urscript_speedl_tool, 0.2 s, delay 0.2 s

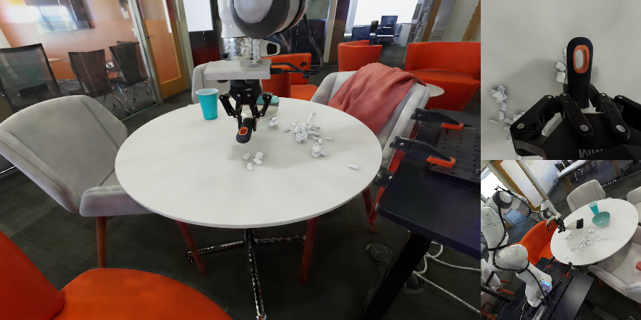R 7 238 547, 2 100 0, -97 2 26, 37. Camera 347, -3 54 84, 100 6 0

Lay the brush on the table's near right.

speedl(in_tool([-0.070, -0.107, 0.001, -0.03, 0.01, -0.01]), a=5)
rq_move(254)
